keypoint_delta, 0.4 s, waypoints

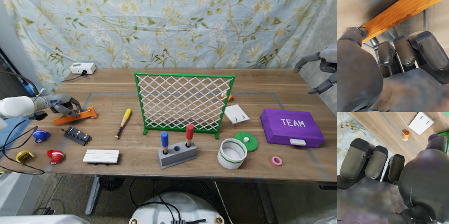R 418 320 424, -3 97 25, 10 25 -96, 69, tips -62 -122 237, -63 -208 238, -22 -139 139, -2 -145 134, 13 -153 126. L -441 597 559, 39 92 -8, -28 21 94, 3, tips -46 164 212, -48 178 214, -21 151 135, -3 156 125, 14 163 110. Camera 630, -2 73 69, 100 2 0

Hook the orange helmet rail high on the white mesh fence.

R500500500500499504500501496 L500494499502499496499500504t500500500
